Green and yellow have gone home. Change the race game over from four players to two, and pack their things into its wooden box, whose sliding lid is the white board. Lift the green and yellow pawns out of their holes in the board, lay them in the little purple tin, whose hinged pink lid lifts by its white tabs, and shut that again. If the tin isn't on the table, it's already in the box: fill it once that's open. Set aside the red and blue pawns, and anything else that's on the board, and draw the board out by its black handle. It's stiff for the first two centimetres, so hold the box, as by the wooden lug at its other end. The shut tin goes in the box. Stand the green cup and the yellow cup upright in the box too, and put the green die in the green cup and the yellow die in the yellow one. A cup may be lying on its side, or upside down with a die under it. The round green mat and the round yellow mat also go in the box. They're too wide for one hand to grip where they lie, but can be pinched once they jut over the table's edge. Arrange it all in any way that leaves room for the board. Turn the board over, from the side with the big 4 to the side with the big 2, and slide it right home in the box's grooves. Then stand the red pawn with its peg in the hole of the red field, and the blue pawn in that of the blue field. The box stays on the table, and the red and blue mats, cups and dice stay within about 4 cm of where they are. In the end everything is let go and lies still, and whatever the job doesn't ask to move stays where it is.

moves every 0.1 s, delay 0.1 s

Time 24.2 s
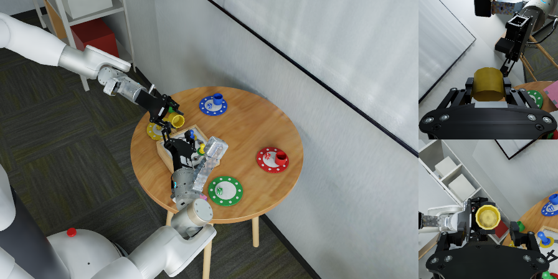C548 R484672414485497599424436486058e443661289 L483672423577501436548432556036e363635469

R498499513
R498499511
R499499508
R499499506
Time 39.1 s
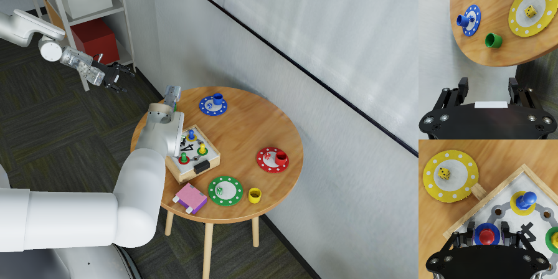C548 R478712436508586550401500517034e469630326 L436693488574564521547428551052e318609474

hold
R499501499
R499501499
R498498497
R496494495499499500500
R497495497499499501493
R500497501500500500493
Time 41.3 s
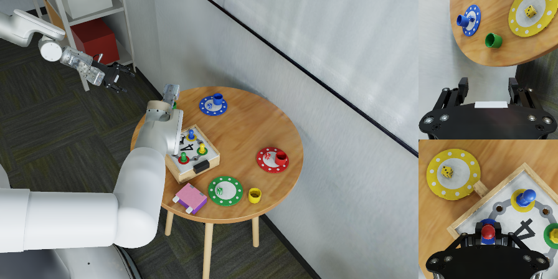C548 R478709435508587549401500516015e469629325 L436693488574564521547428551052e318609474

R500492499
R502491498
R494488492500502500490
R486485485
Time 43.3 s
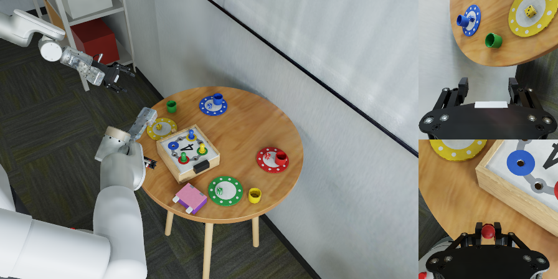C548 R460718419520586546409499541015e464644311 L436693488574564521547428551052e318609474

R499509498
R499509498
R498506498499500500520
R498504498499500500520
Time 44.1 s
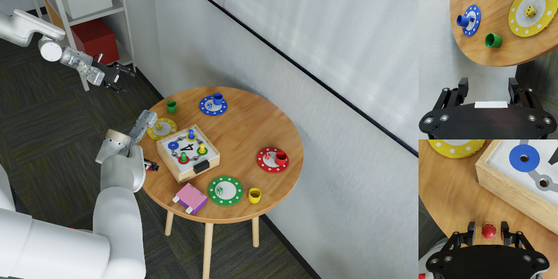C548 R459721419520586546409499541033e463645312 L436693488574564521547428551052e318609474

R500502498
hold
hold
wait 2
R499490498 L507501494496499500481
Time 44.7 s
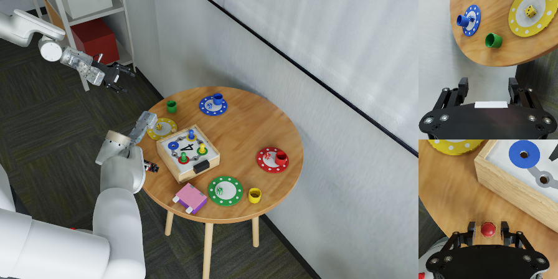C548 R459721419520586546409500541033e463645311 L436693488574564521547428551052e319609474

R498481495 L515503488493498500481
R505477490501500498500 L524503482491498500488
R511477485502500497500 L528503480489497501500
R512482484502500497500 L526502482490498500500
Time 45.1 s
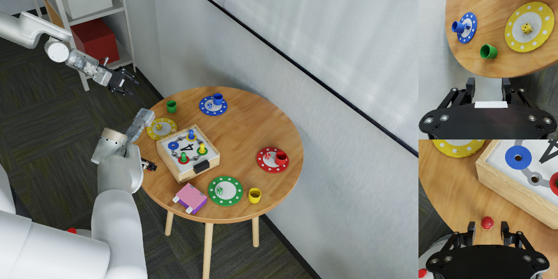C548 R459715415521586547409500541033e464643307 L442695482572567516547435560034e323612475

R516485481502499496500 L525501483490498500500
R521487477503499495500 L525503482489497501500
R524488473504500494500 L528502480490497501500
R523489472503499494500 L527503480490497501500
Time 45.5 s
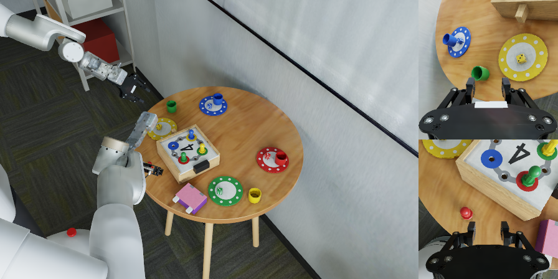C548 R466709407526582550408504540033e466639296 L452697474571570508545447572034e332617477

R522489471503499494500 L528503480489497501500
R523488472503500494500e495487465 L527503481489497502500
R522489472503500495500 L528502480489496502500
R522489472503499495500 L528502480489496502500
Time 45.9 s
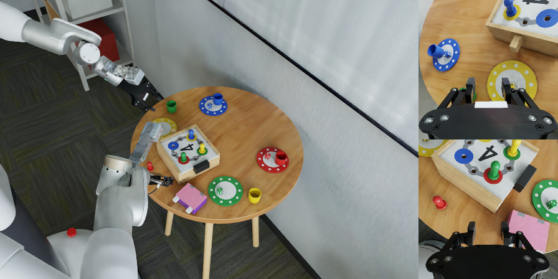C548 R475705395532577555408510539033e465633282 L463698465568573499543460581034e342622476

R523489471503499495500 L527503480490497502500
R523490471503500495500 L527503481490496502500
R524489471503500494500 L528503480489496503500e526517491
R523490471503500494500 L527503480489497503500e527517489
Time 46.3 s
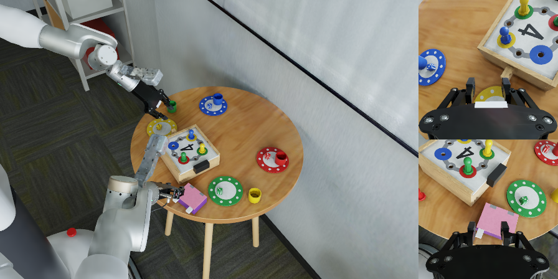C548 R483701384536572559409515538033e461625269 L474700456566575492540475588034e353627474

R523492471503500494500 L526505480489496503500
R523495470503500494500 L525506481490496503500
R523497469502500495500 L525504480490496503500
R524501468502500495500 L519503485492497503500
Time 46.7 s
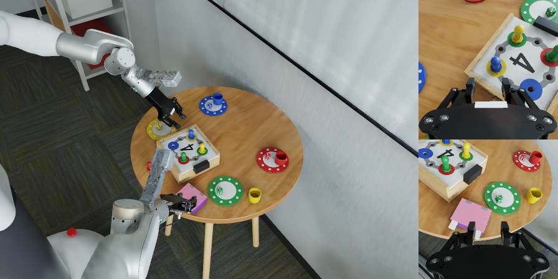C548 R492697373541565564410521537033e455618259 L484702448563576483536491593034e364633470

R525502468502501494500 L515501490495498502500
R523505468502501494500 L513501492496498502500
R523504469503500494500 L508500494497499501500
R524505468502500495500 L504500499
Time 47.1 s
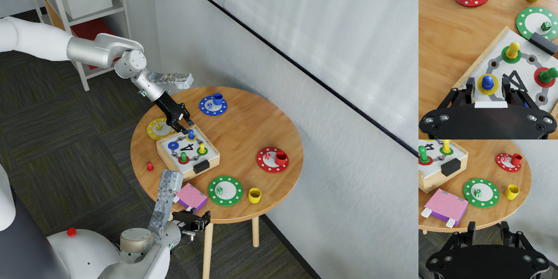C548 R501696362546558567411527538033e451613253 L489702443561577479534499594034e371635467

R525506467502501495500 L501500501
R524505468502501494500
R523506467502500494500
R524505468502500494500
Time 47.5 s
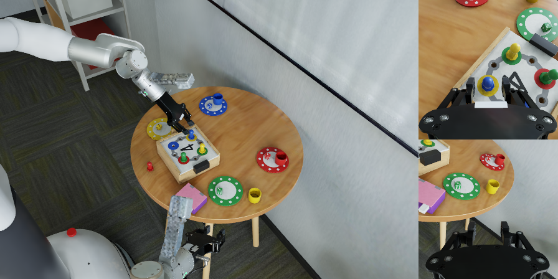C548 R510697350550550570414532539033e448611251 L490703443561577479533500594034e371635466

R523505469501501495500
R519504474501500496500
R516504479501500496500
R513504483501501497500
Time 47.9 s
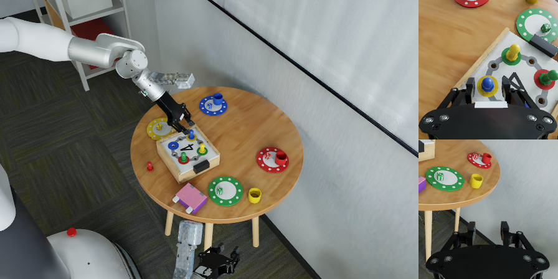C548 R518698339553544572416537539033e447610250 L490702443561577479533500594034e371635466

R510503488501500498500
R506502494
R505502494500500499500
R504501495501500498500
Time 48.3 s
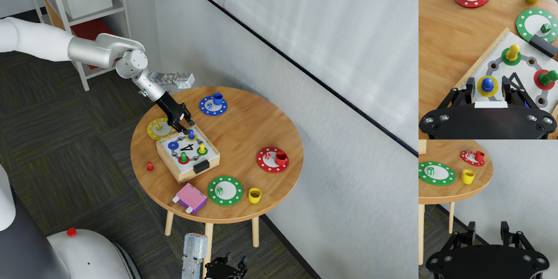C548 R522699335555542573417539540033e447611250 L490702443561577479533500594034e371635466

R505502493
R505502494
R506501494501500499500
R506501495
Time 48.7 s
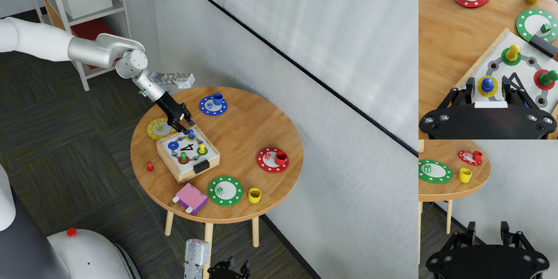C548 R523699332555540573418540540033e447611251 L490702443561577479533500594034e371635466

R504502496
R502501498
hold
hold
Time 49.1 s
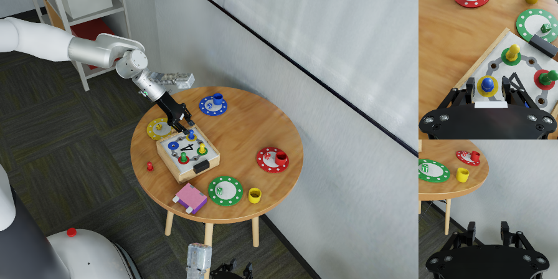C548 R525699331555539573418541540033e447612251 L490702443561577479533500594034e372635466

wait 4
L502506500
L504511500
L503514500
L500511500
L499509500
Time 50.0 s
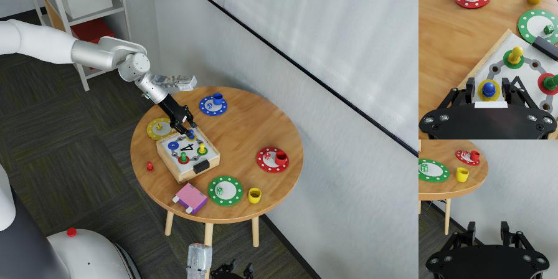C548 R525700331555539573418541540033e448612251 L492705443561576479533500594034e373636465

L500509500
L500510499
L500510499
L500510500
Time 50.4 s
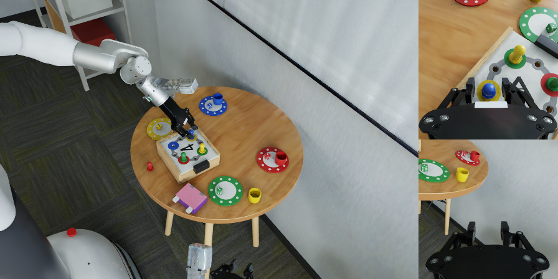C548 R525700331555539573418541540033e448612251 L493707443561576479533500594034e374637464

L499508500
L499505500500500501492
L499503500500500501492
L498502500500500501488
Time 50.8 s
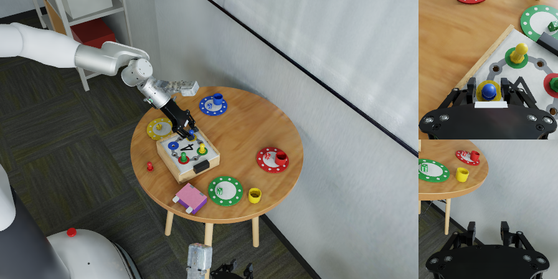C548 R525700331555539573418541540033e448612251 L493709443561576479533500594030e375637463

L498501501500500500492
L499501501500500500475
L498502500500500501479
L499501500500500500485
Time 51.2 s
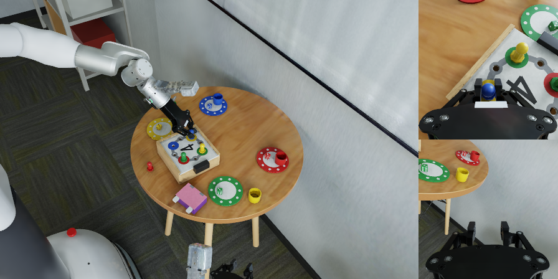C548 R525700331555539573418541540033e448612251 L493709443561576479533500594015e375637463

L499501500500500500485
L499501500500500500485
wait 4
L500498500
L501496500
L501494501
L502492501
L502489501
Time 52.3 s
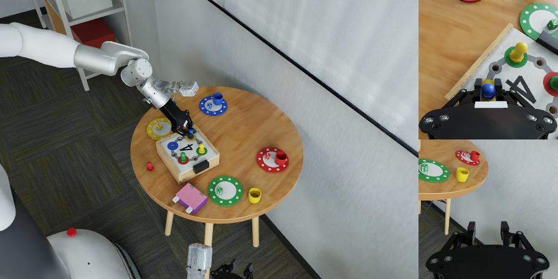C548 R525700331555539573418541540033e448612251 L492709442561577479533500594015e375637463

L503486500
L504482511500498499490
L505479522
L506483533501496499490
